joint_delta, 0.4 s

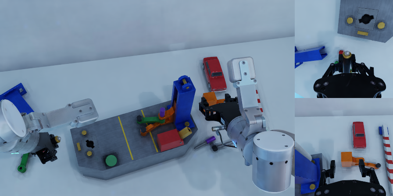R joints 48 38 -65 -102 86 22 -60, 567 -124 105, 83 4 -56, 5 -100 1, 50. L joints -102 51 114 -93 -41 43 -34, 517 257 94, 35 -10 -93, -90 -32 -31, 16. Camera 193 86 731, 54 -7 -84, -13 -99 0

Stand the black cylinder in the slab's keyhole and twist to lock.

R500500500500500500500499 L571610421405398446665484
